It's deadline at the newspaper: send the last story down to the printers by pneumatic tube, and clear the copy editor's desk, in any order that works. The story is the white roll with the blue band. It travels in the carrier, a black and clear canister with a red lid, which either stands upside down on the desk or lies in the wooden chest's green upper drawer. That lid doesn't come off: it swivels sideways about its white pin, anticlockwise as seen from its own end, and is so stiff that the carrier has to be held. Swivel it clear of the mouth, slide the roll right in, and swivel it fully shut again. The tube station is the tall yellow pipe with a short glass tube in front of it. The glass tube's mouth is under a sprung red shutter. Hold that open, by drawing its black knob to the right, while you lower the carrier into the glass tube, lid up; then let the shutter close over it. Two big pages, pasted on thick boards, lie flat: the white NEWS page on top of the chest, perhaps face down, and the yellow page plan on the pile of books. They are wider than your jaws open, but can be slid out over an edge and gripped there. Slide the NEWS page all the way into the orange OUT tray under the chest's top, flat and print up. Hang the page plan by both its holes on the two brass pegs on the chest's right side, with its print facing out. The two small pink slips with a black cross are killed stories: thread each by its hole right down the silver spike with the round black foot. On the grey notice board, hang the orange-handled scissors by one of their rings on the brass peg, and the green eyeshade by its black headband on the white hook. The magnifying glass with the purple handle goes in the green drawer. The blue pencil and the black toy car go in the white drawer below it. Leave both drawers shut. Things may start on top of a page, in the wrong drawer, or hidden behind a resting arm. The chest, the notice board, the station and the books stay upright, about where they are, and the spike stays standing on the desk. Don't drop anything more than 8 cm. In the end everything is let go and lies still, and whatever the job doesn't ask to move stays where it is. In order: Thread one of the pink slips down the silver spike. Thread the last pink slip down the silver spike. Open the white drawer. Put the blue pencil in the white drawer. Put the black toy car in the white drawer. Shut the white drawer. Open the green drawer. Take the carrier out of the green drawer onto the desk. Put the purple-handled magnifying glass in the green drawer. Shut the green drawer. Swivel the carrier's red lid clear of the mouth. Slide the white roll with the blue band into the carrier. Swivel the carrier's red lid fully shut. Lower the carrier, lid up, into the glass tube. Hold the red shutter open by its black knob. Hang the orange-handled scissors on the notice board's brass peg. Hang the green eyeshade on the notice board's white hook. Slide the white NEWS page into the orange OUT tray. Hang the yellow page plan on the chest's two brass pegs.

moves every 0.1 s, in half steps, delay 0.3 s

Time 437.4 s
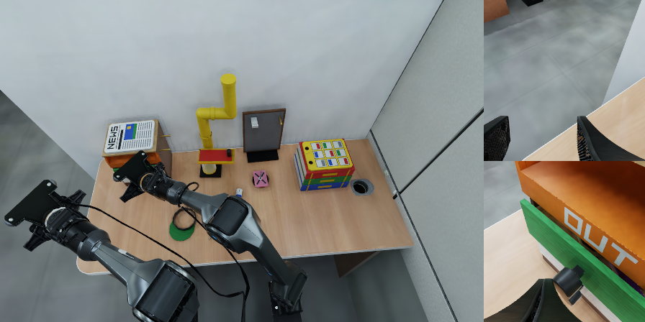C556 R406697366438564547561501579000 L368668320435567536549501587053

R502506503
hold
hold
hold
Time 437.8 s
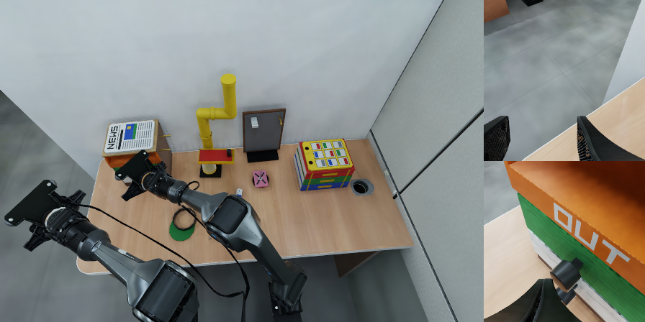C556 R407698368440564547562501578000 L368668320435567536549501587053

hold
R500494486
R501492473
R506488451500500500505
R510484434502498499505
R526486433501490494508
R544492443498486489508
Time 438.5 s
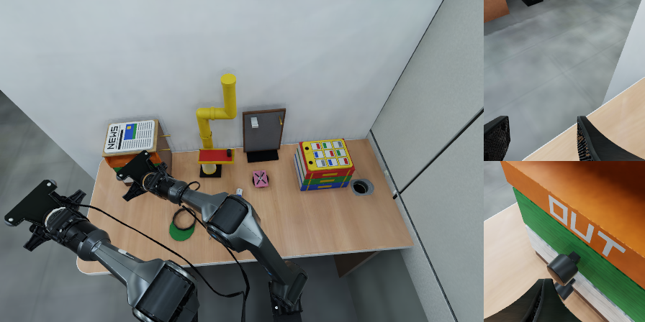C556 R409699366441565547564502577000 L368668320435567536549501587053

R563498457497480485512
R574504467495480482509
R580510469493480478512
R580512469493480478508
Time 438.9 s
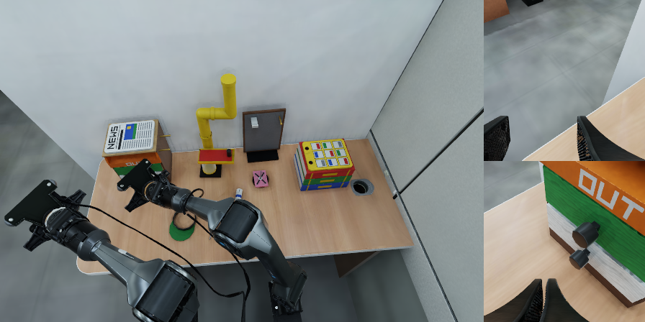C556 R415697357441569543558499581010 L368668320435567536549501587053

R581512467493478478511
R582512468493478478508
R584512467493478478511
R583514466493478478508
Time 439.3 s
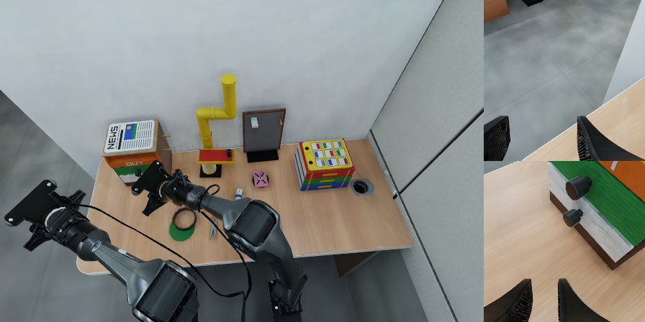C556 R429699353446578533548496588027 L368668320435567536549501587053

R583514466493478478512
R583514466492478477508
R583514466492478477511
R583512466492478477508
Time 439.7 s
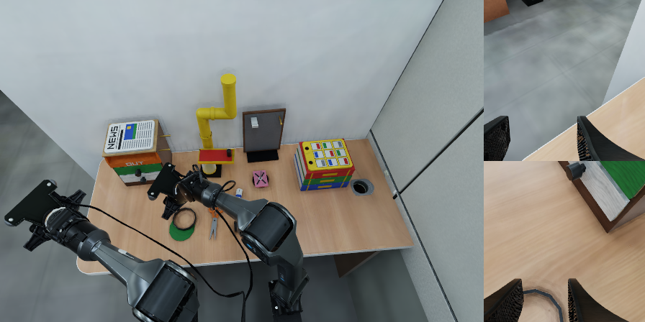C556 R441700349452584525538495592040 L368668320435567536549501587053

R583514466491478479512
R583514466491478479508
R584514464490478478507
R584514464492478477500
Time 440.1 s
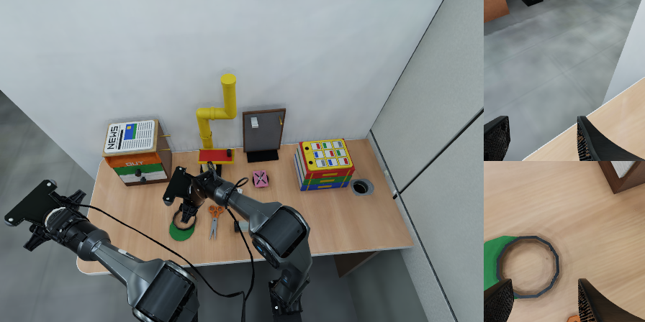C556 R454701346461590516527494596055 L368668320435567536549501587053

R587514465492478477500
R588514467492478477500
R588514467491478475500
R582514468492478477500
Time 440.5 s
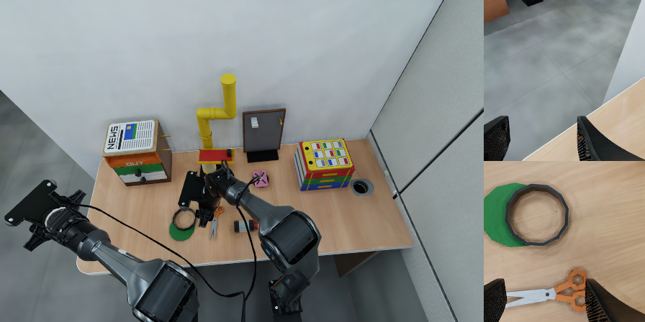C556 R469703341470595507515497599062 L368668320435567536549501587053

R562512474495482482500
R554510477496484486500
R548508478496486486500
R546508480496488486500
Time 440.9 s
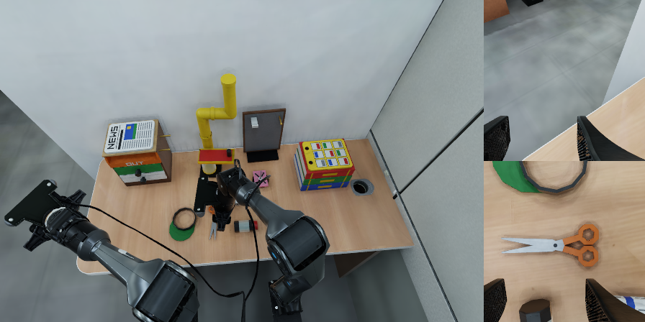C556 R479704338479598502506499600062 L368668320435567536549501587053

R541508478495490489500
R536506482496492491500
R530506483496492491500
R526506485496492491500
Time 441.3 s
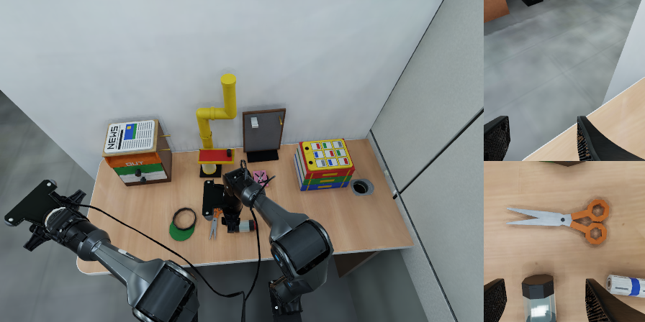C556 R485705337484599500500500600062 L368668320435567536549501587053

R526506485497492492500
R526506485497492492500
R523506485497494492500
R517504486496494493500
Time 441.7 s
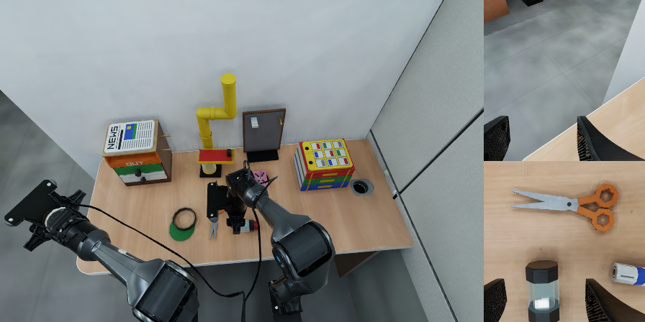C556 R488706336487599499497501600062 L368668320435567536549501587053

R513504487497496495500
R510502489
R508502490
R508502490
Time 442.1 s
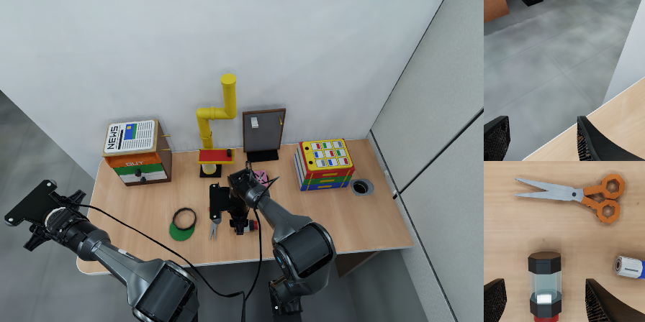C556 R490706335489599498496502600062 L368668320435567536549501587053

R508502490
R507502493
R504502495
R502502496
hold
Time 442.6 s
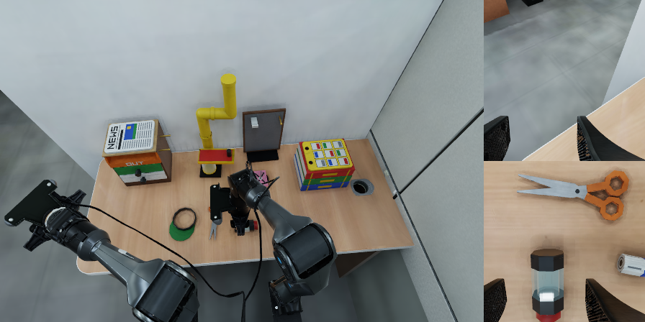C556 R490706335490599497495503600062 L368668320435567536549501587053

hold
hold
hold
R498510501
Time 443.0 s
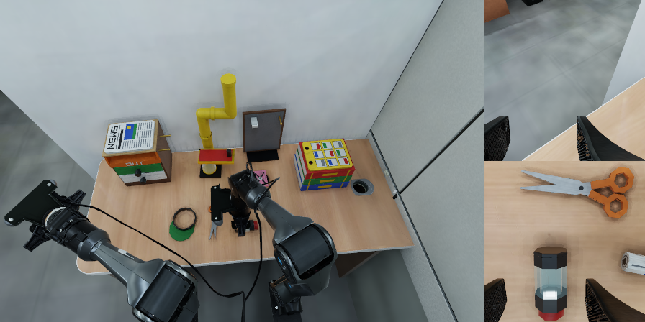C556 R491706334491599497495503600062 L368668320435567536549501587053

R498522501
R498542501
R499556503499500503500
R498548504
R496542505
R494538506
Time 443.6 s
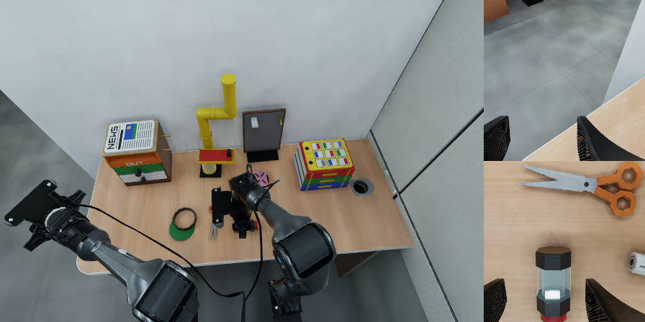C556 R492712333491600496493504600062 L368668320435567536549501587053

R494536506
R494526506
R494522506
R495522503
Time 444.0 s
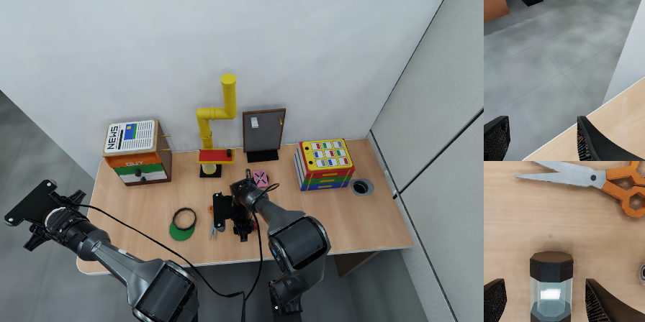C556 R492717333491600496492503600062 L368668320435567536549501587053

R495524503
R495522503
R495520503
R495520503
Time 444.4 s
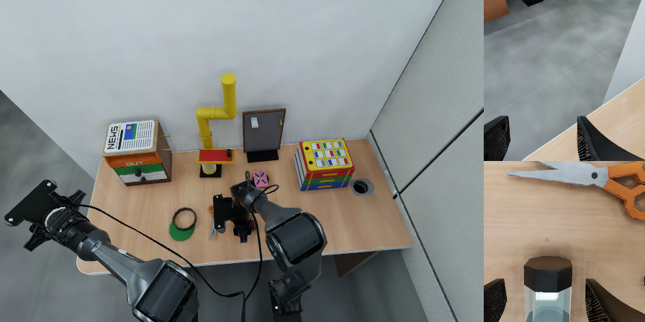C556 R492720334491600496493503600062 L368668320435567536549501587053

R496516500
R496512500
R495508503
R495506503
